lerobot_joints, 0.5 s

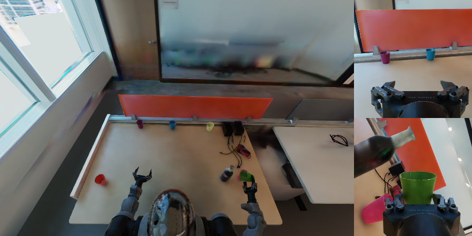R joints -107 71 71 101 -31 26 -2, 359 -577 181, 98 -17 -5, -3 -42 91, 66. L joints 109 -72 -34 -130 -16 14 -2, 421 225 176, 95 -13 -27, -14 -99 -2, 102. Camera -58 -3 1307, 67 -1 -74, 1 -100 3
{"right_j1.pos": -106.7, "right_j2.pos": 71.1, "right_j3.pos": 70.8, "right_j4.pos": 100.7, "right_j5.pos": -30.5, "right_j6.pos": 25.7, "right_j7.pos": -2.3, "right_grip.pos": 65, "left_j1.pos": 109.3, "left_j2.pos": -72.1, "left_j3.pos": -34.4, "left_j4.pos": -129.8, "left_j5.pos": -15.8, "left_j6.pos": 14.4, "left_j7.pos": -2.4, "left_grip.pos": 100}

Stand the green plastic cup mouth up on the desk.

{"right_j1.pos": -107.4, "right_j2.pos": 71.1, "right_j3.pos": 67.7, "right_j4.pos": 86.6, "right_j5.pos": 19.1, "right_j6.pos": 25.1, "right_j7.pos": -20.6, "right_grip.pos": 59, "left_j1.pos": 109.3, "left_j2.pos": -72.1, "left_j3.pos": -34.4, "left_j4.pos": -129.8, "left_j5.pos": -15.8, "left_j6.pos": 14.4, "left_j7.pos": -2.4, "left_grip.pos": 100}
